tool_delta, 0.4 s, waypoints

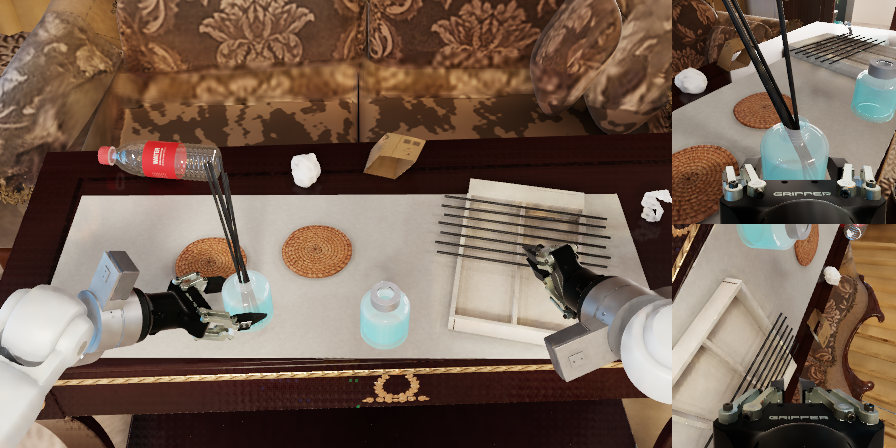R 236 748 653, -23 49 84, -36 -85 39, 15. L -141 851 666, 71 50 50, 58 0 -82, 68. Camera 886, -2 72 69, 100 2 0

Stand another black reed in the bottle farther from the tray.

R396402509514492554501 L500500500500500500490
